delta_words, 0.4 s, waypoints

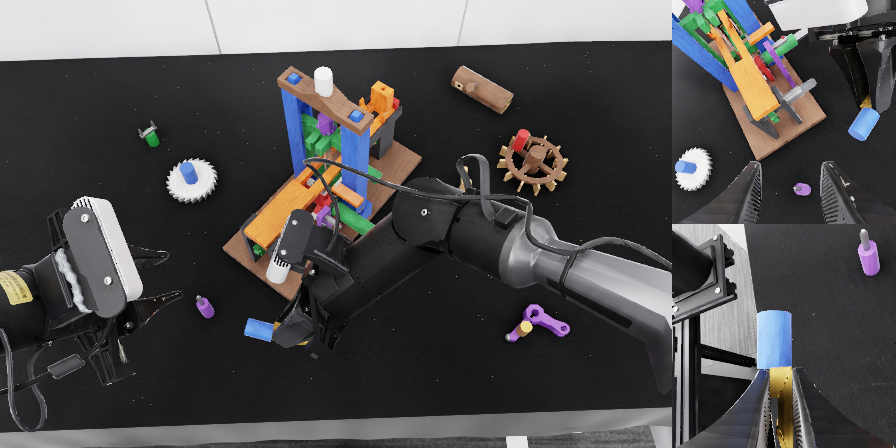R -65 585 182, -67 70 -26, 13 45 88, 11. L -171 471 194, 48 74 47, 37 32 -87, 32. Camera 704, -2 88 47, 100 2 0

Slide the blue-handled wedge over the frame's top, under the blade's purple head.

R left 6 up 24 near 4 tipnear 4 ccw 3 tipleft 5 close 11 L right 13 down 26 near 18 tipaway 3 cw 19 tipleft 6 open 1
